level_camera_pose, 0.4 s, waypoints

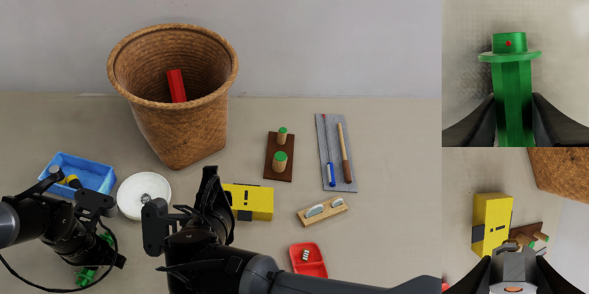R -3 551 311, 13 70 71, -4 -71 71, 33. L -243 698 284, 5 99 14, 94 0 -34, 26. Camera 723, 0 78 63, 100 0 0
R499638328513570571496429571033 L439675321505599514594500466026

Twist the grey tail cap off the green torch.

R498636328509573568497432573000 L439675321505599514594500467044
